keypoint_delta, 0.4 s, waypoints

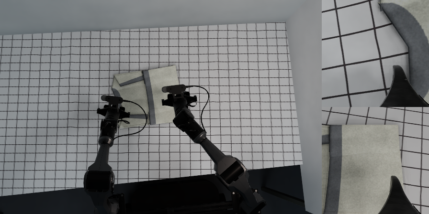R 67 1309 251, -6 79 61, 99 -2 12, 41. L -218 1419 203, -3 88 48, 99 10 -12, 41. Camera 1461, 0 99 14, 100 0 0

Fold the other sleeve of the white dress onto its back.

R500500500495500499504500500 L501530503504499501495498502
